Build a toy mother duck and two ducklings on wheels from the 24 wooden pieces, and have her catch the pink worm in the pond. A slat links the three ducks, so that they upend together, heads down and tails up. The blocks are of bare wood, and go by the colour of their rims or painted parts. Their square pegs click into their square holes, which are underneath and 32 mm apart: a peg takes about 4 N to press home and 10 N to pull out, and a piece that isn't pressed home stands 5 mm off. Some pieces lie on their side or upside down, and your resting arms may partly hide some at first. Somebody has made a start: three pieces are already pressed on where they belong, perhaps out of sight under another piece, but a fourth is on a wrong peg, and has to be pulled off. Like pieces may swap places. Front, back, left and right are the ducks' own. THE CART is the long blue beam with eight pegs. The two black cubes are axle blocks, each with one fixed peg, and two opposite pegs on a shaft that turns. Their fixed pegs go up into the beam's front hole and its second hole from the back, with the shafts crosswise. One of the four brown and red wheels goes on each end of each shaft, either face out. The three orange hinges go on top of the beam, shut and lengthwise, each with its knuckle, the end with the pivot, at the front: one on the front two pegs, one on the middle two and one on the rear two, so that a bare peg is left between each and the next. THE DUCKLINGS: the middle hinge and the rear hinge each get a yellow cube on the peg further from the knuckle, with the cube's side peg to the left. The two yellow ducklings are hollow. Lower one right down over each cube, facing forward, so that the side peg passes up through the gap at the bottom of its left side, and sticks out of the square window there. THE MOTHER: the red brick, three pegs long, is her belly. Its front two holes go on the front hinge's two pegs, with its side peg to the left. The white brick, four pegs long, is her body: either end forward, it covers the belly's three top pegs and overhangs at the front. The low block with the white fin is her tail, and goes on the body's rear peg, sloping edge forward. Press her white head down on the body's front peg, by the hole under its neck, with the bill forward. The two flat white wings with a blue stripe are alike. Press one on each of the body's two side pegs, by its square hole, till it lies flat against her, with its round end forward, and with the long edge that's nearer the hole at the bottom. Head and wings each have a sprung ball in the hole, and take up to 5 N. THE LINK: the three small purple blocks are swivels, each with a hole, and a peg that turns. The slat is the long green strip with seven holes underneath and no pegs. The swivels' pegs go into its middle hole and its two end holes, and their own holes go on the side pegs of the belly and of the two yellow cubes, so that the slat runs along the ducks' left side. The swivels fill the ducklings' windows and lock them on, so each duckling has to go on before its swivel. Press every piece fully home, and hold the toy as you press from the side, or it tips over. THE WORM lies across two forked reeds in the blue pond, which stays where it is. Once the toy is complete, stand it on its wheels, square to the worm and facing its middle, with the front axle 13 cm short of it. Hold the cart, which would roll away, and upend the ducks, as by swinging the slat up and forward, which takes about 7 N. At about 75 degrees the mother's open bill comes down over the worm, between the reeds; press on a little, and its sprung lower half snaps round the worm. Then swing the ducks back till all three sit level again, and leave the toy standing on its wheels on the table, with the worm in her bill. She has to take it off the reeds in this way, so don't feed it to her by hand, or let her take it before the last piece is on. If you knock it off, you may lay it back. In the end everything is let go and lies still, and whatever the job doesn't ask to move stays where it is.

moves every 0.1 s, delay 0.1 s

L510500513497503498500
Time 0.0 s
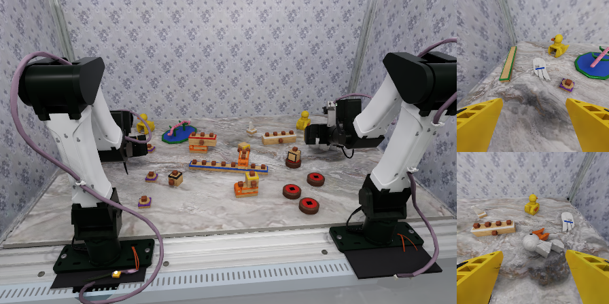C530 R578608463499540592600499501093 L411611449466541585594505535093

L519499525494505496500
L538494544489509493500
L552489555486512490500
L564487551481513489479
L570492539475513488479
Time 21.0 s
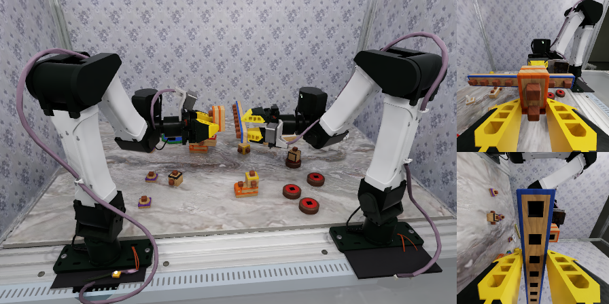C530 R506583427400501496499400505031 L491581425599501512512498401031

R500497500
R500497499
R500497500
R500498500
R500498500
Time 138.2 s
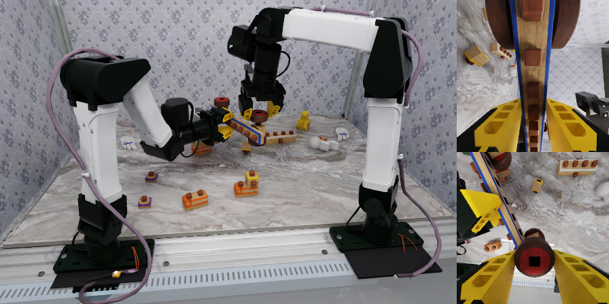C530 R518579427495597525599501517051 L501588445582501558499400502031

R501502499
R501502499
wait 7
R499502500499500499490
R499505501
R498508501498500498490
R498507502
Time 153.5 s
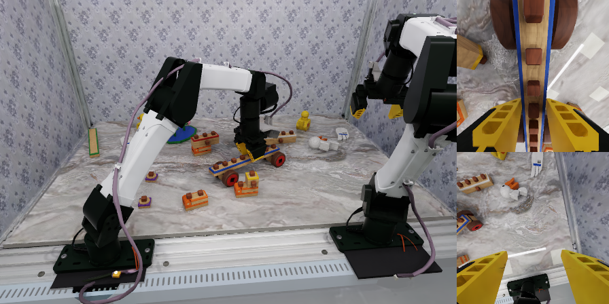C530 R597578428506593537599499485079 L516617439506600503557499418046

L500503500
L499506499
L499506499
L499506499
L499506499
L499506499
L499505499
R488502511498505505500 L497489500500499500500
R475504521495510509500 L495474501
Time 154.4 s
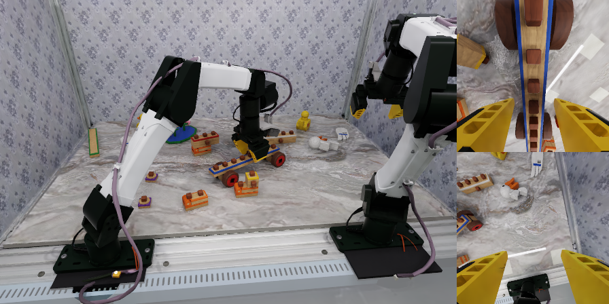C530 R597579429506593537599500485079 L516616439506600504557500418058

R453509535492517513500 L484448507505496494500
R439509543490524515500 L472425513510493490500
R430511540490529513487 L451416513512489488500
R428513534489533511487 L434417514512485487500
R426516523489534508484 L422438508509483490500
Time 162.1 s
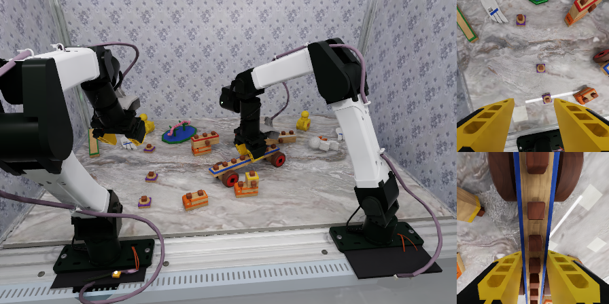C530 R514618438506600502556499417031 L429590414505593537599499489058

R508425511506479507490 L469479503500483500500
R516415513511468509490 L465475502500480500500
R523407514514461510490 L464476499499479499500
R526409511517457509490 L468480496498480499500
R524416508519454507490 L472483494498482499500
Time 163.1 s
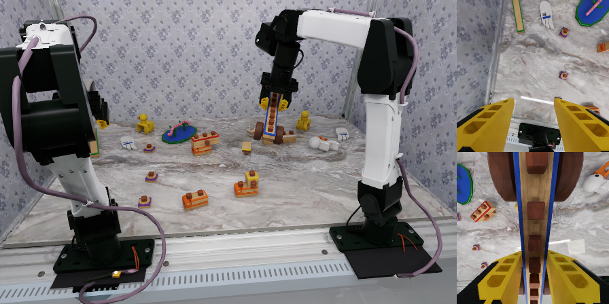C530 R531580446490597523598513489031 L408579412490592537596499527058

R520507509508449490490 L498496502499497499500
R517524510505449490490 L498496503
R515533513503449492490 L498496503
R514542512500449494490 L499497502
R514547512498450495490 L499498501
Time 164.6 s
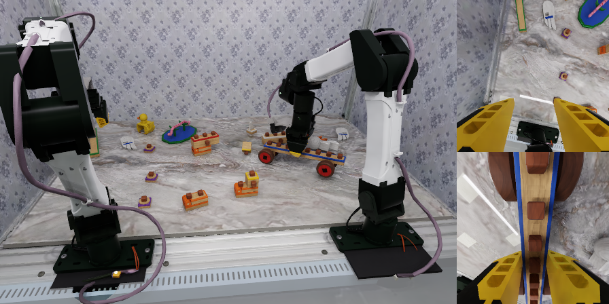C530 R554616444501600501549499587031 L408578413490593536595499530058

R493498508503500505490
R494498506502500503490
R496498504
R498498502
R499498502
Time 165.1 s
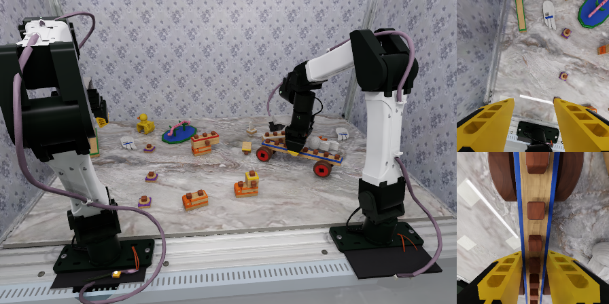C530 R552617446496600502549500587031 L408578413490593536595499530058

R499498502
R499498502
R499498502
R499498502
R499498502
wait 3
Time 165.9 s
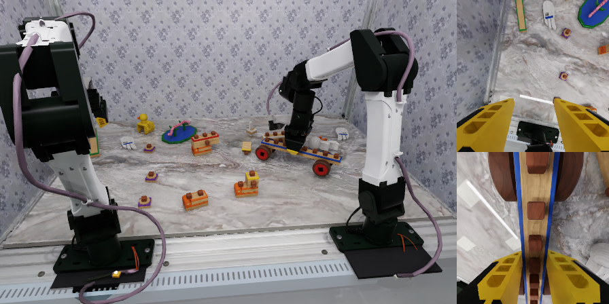C530 R552616447496600503549499587031 L408578413490593536595499530058

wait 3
R501504499
R501507498
R502509498
R502511498
R502510496
R503510494
R503509493
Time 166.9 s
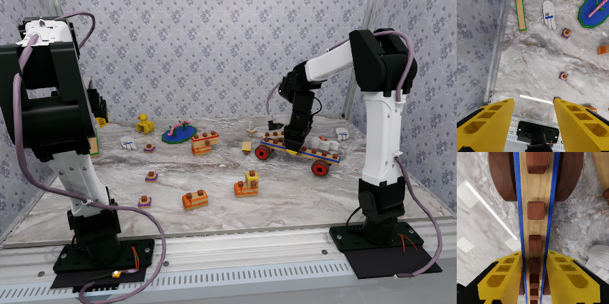C530 R552617448495600504549499587031 L408578413490593536595499530058

R504509493497501499490
R503508493497501499490
R503508493
R502507494
R502504496
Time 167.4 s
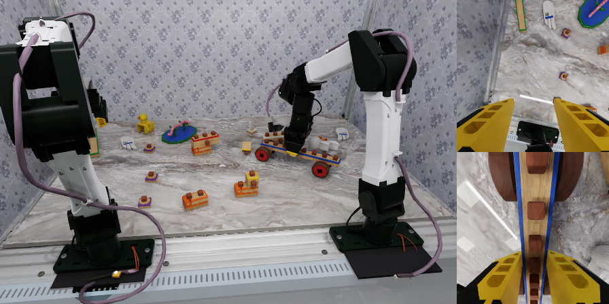C530 R552618447496600503549499587031 L408578413490593536595499530058

R501502499
hold
hold
R500501499500500499527
R500501499500500499527
R501501499500500499523
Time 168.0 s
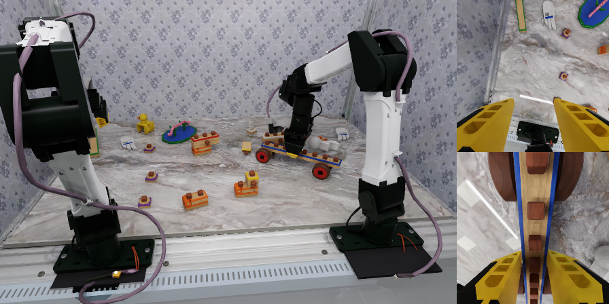C530 R552619447496600503549500587034 L408578413490593536595499530058

hold
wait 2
R501486500
R502472500
R484459499500495500500
R466449498500489500500
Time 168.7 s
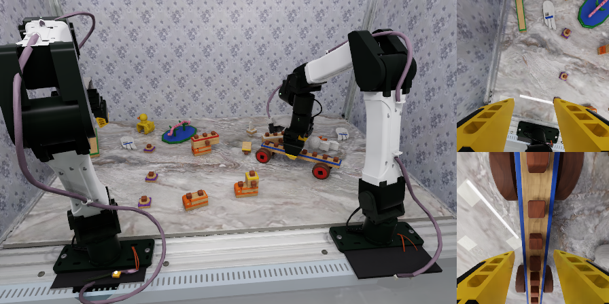C530 R552617447496600502549500587057 L408578413490593536595499530058

R443458490499482499500
R429475479496477497500
R427493467494476495500
R430498463494476494500
R434495459496477495500
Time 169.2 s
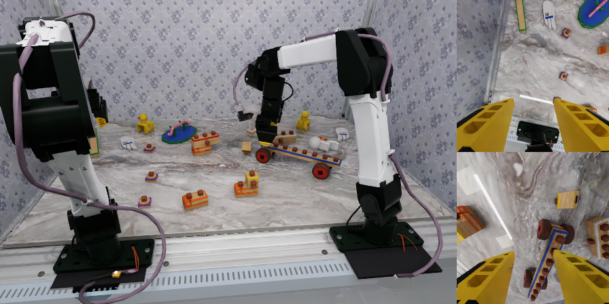C530 R525606444494600503524498597057 L408578413490593536595499530058

R435491459498478496500
R440492452498478496500
R443495448498479496500
R449498442498479495500
R452499439498479495500
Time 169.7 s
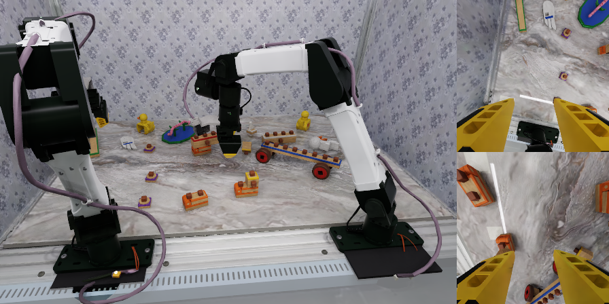C530 R495606426494600501491499600057 L408578413490593536595499530058

R458502435499480495500
R462505433499480495500
R475515446500485495500
R484523461500489496500
R496528482500495496500
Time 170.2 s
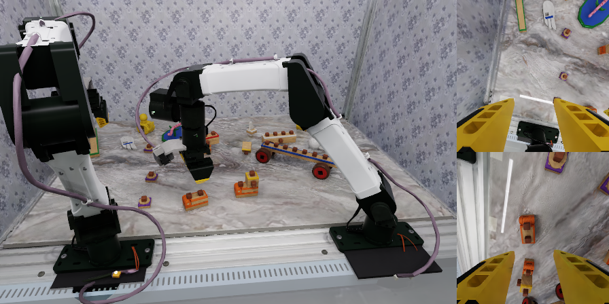C530 R476609400497600498463500593057 L408578413490593536595499530058

R500533496
R499525502
R497515503
R495505503
R497501503
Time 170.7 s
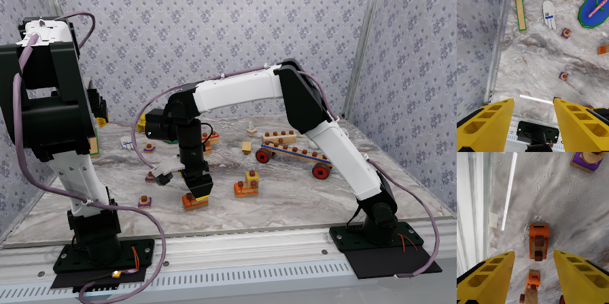C530 R476618396500600498460502592057 L408578413490593536595499530058

R499502502
R500501502
R500502502
R501501501
R500501501
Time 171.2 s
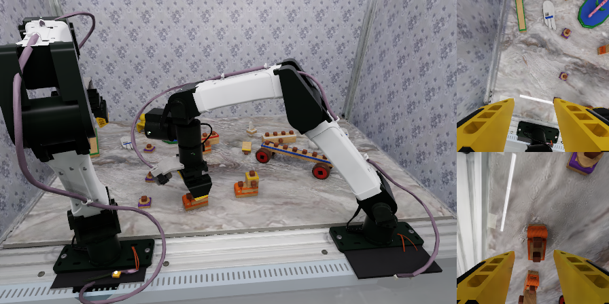C530 R476618397500600498460501592057 L408578413490593536595499530058

hold
hold
hold
hold
hold
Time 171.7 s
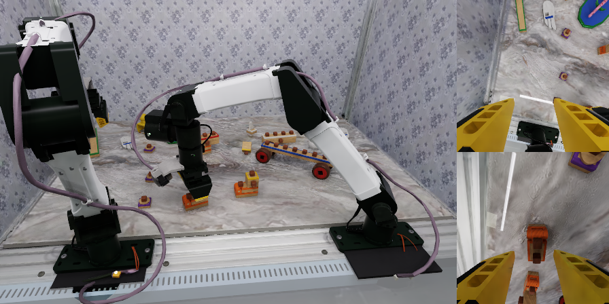C530 R476619397500600499460501592057 L408578413490593536595499530058

R500505501
R500513502
R501520503
R502525503
R501522503
R499518503
R499512502
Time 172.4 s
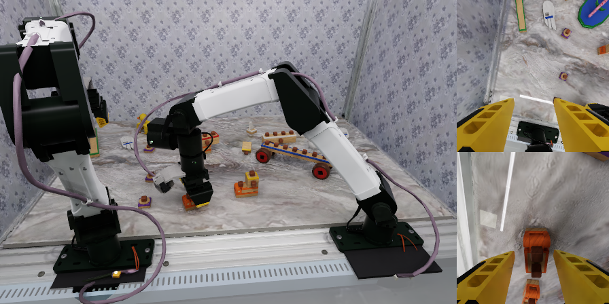C530 R476624398501600498461502592057 L408578413490593536595499530058

R500508501
R501506500
R502505500
R502505500
R503504500
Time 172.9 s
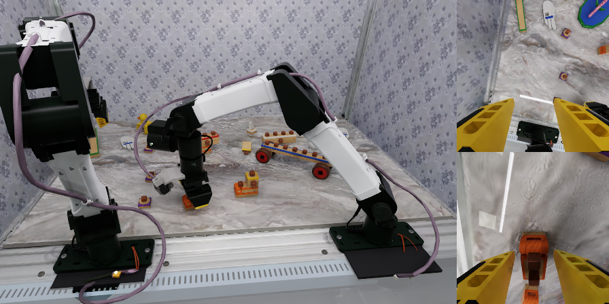C530 R475626398499600499461501592057 L408578413490593536595499530058

R503504500
R502502500
hold
hold
hold
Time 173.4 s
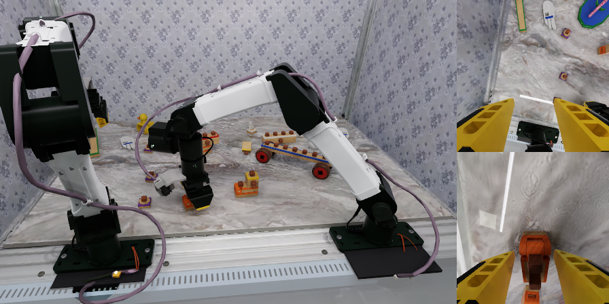C530 R476627398500600499461501592057 L408578413490593536595499530058

R500500500500500500460
R500500500500500500460
R500500500500500500462
R500500499500500500469
R500500499500500500469
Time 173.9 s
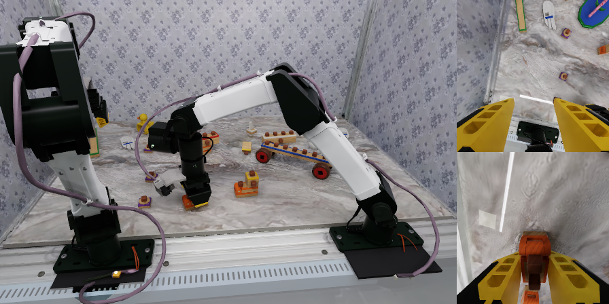C530 R476627398500600499460501592031 L408578413490593536595499530058

R500500499500500500469
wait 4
R501485502
R502471504500501500490
R515457524500507500490
R528446544500513500490
R546444559500518500490
R555437563500520501490
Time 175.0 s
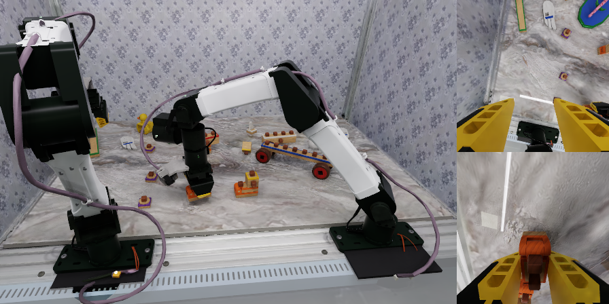C530 R478624403501600498465502594031 L408578413490593536595499530058

R560436557501520503490
R565441549501519502490
R572453541500520501490
R578462537499520499490
R583472530499521499490
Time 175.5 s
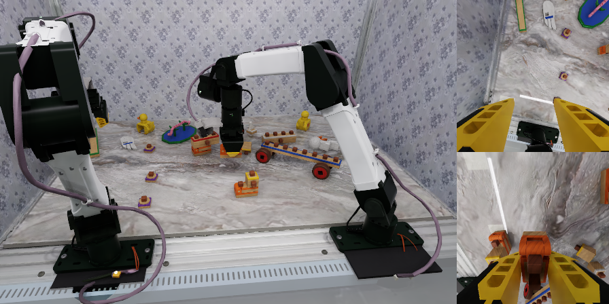C530 R500608431499600500496500600031 L408578413490593536595499530058

R583476526499522500490
R585483518500522501490
R582487516502523502490
R574492509503521503490
R564495507505519504490
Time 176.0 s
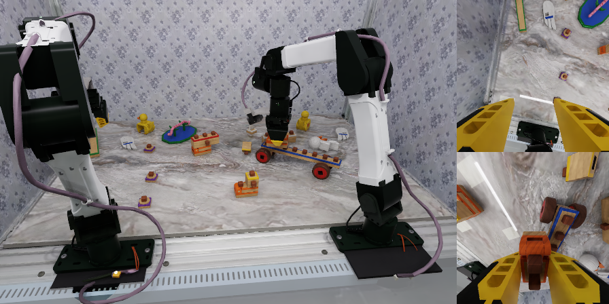C530 R540606443503600494534504594031 L408578413490593536595499530058

R541501504506513504490
R524505503506508504490
R507500505507503504490
R499495505507500504490
R497494504505499503490
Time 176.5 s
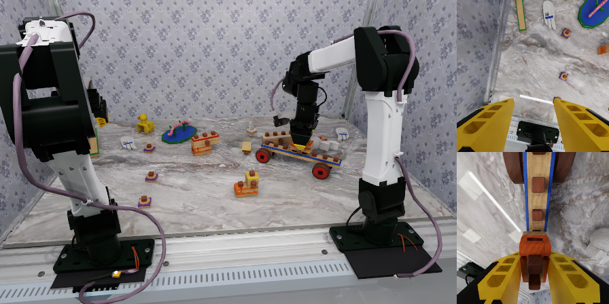C530 R556610444501600496549503587031 L408578413490593536595499530058

R498494503504500503490
R498494502503500502490
R498494501503500502490
R499494501502500502490
R499494500
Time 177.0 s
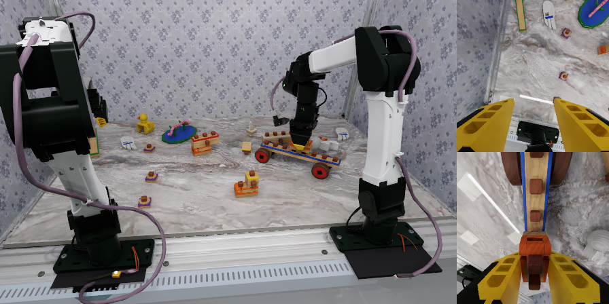C530 R556610444500600498549502587031 L408578413490593536595499530058

R499494500
R499494500
R499495500
R499497499
R499498499
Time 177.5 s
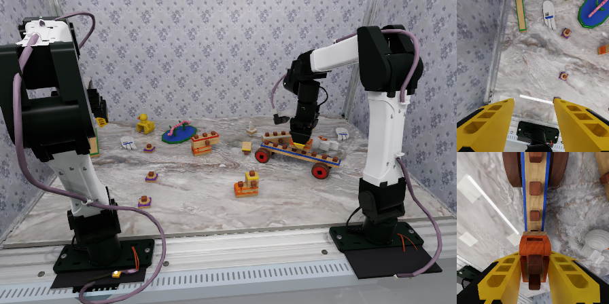C530 R556609445499600499549501587031 L408578413490593536595499530058

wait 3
R499500501
R498502502
R498502501
R498502501
R498502502
R498502501
R498502501
R498502502
R499502502
R499501502
R499501502
R499501502
R499502502
R500502501
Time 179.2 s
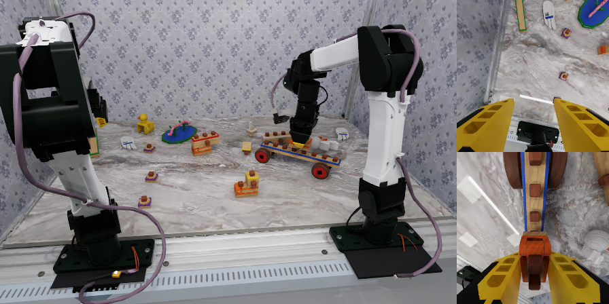C530 R556609445498600500549501587031 L408578413490593536595499530058

R500503500
R500503500
R500502500
hold
hold
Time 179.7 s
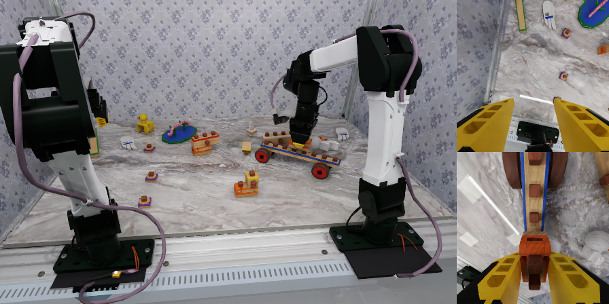C530 R556609445498600499549502587031 L408578413490593536595499530058

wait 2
R500503500499500500490
R501506499498500499490
R501509499497500499490
R500507499
R500504499
hold
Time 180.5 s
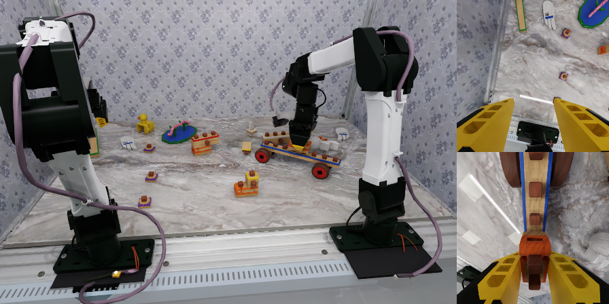C530 R555611445499600497549503587031 L408578413490593536595499530058

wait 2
R501506497499500499490
R502511495
R503514494498500499490
R503514494497500498490
R503516492497500498490
R504519491496500498490
R504521490496500498490
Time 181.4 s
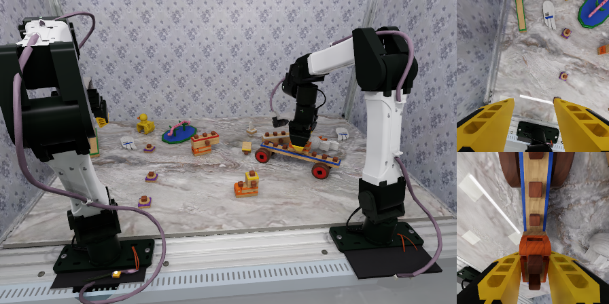C530 R555612445499600497549503587031 L408578413490593536595499530058

R504523489495500498490
R505524488495500497490
R505522488495500497490
R505522488494499497490
R505522487494499497490
R505522487494499497490
R505522487494499497490
R505522487494499497490
R505522487494499497490
R505522487494499497490
R506525485493499497490
R507527483492499496490
R507529482491499496490
R507531480490499496490
R508533478489499495490
R508535477488499495490
R508534478489499495490
R508534479489499495490
R508533479489499495490
R508533479489499495490
R508533479489499495490
R508533479489499495490
R508533479489499495490
R508533479489499495490
R505522487493500497490
R502510494497500499490
R502507496498500499490
R501502499499500500490
R501503498
R501503498
R500503498
R500503498
R500503498
R500503498
R500503498
R500503498
R500503498
R500503498
R500503498
R500503498
R500503498499500500528
R500503498499500500528
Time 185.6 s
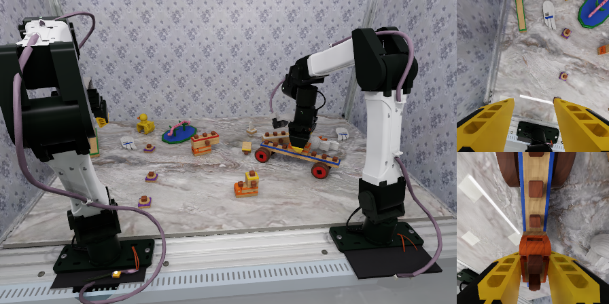C530 R555613445499600497549503587033 L408578413490593536595499530058

R501503498499500500524
R501499499
R501497499
R501497499
R500486500
R500475501
R492457500502497500500
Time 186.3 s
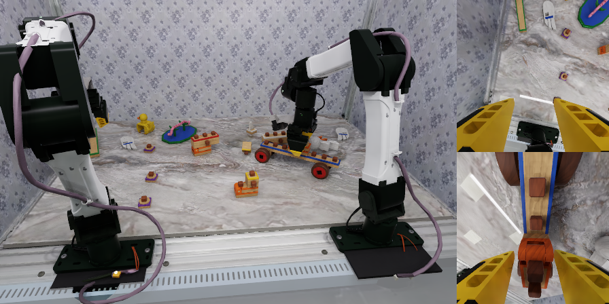C530 R555614444499600495549505587058 L408578413490593536595499530058

R485442498502494500500
R470440488501489499500
R460445475499485498500
R453460463498481497500
R452473458497480496500
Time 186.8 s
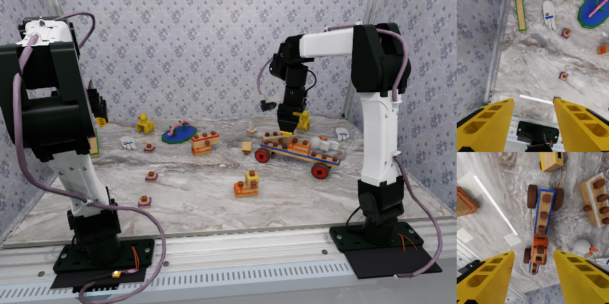C530 R545598446497600500540501592058 L408578413490593536595499530058

R453485456497480496500
R453490457499481496500
R455498457500481497500
R456504457500482497500
R460517459501484497500
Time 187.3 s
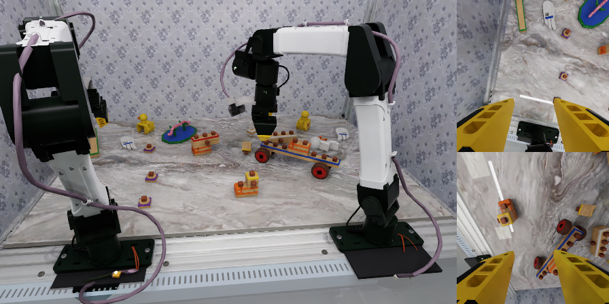C530 R520592427497600498506502600058 L408578413490593536595499530058

R462529462501485497500
R471544472502489498500
R477553481503492499500
R484551490504495500500
R484544495505497502500
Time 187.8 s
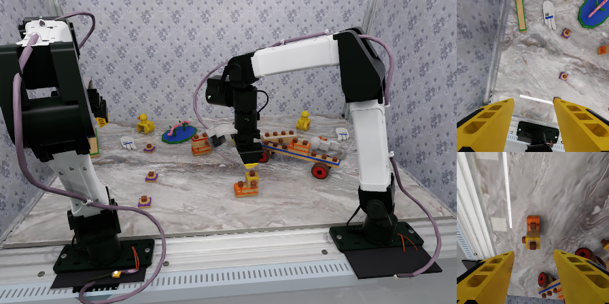C530 R510603411502600495486505599058 L408578413490593536595499530058

R485535500505498503500
R488530503505499503500
R491520506505500502500
R493512506504501502500
R494505506504501501500
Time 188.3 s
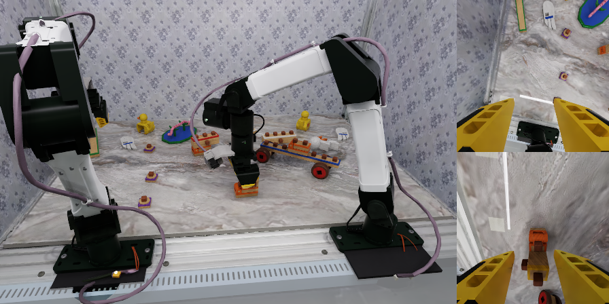C530 R507617408500600496482504598058 L408578413490593536595499530058

R496504505504501500500
R498504503503501499500
R499504503503501499500
R499504502
R500503502
